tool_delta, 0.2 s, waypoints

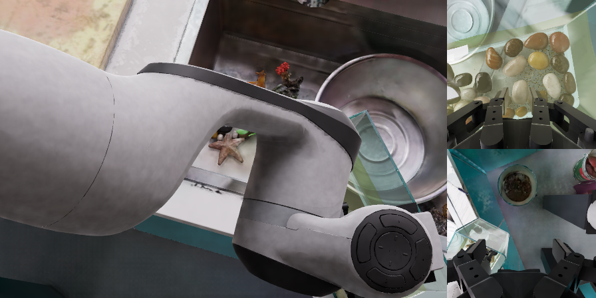R 206 531 -105, 1 100 -1, -59 -1 -81, 85. L 166 781 83, 8 99 10, 17 8 -98, 29. Camera 1031, 0 96 29, 100 0 0

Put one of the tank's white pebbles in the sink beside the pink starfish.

L502499509500501500501
